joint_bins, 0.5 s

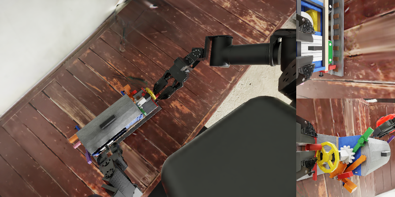R joints -5 -52 41 -78 -22 -22 49, 313 -177 99, 12 85 -51, 99 -15 -1, 14. L joints -44 61 -95 -129 -89 -6 -64, 306 151 134, 50 -8 -86, 16 99 0, 27. Camera 180 48 953, 18 -20 -96, -75 -66 0

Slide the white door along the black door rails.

128 128 128 128 128 128 128 0 129 123 128 138 127 129 133 84
